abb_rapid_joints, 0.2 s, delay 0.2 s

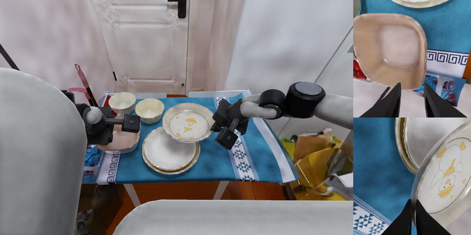R joints -31 67 -45 -133 -37 -16 -52, 426 -58 120, 21 45 -87, 35 79 50, 5. L joints -40 99 -59 -149 -2 42 -37, 382 265 132, 31 2 -95, -95 -5 -31, 27. Torso joints 560. Base. Camera 63 60 547, 69 0 -72, 1 -100 0
T_ROB_R: MoveAbsJ [-30.7,66.9,-45.3,-132.9,-36.9,-16.3,-52.0], vmax, fine, tool0;
T_ROB_R: g_MoveTo 4.6;
T_ROB_L: MoveAbsJ [-40.5,98.8,-58.9,-149.3,-2.3,42.4,-37.0], vmax, fine, tool0;
T_ROB_L: g_MoveTo 27.0;
Set_torso [560.0];
Set_base [0.0,0.0,0.0];

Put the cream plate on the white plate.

T_ROB_R: MoveAbsJ [-30.7,53.0,-47.7,-124.2,-44.4,-30.0,-55.3], vmax, fine, tool0;
T_ROB_R: g_MoveTo 0.0;
T_ROB_L: g_MoveTo 27.8;
